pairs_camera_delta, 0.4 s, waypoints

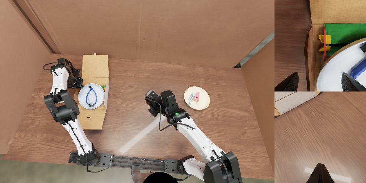R 60 66 808, -58 -17 79, 64 -70 31, 0. L -404 -30 947, -1 34 94, 100 3 0, 50. Camera 932, 2 -44 -90

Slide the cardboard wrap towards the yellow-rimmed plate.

R: position x=+0 y=+0 z=+0 rotation rx=+0.0 ry=+0.1 rz=+0.0 | L: position x=-24 y=-3 z=+0 rotation rx=+0.7 ry=-3.7 rz=-0.5 grip=+1
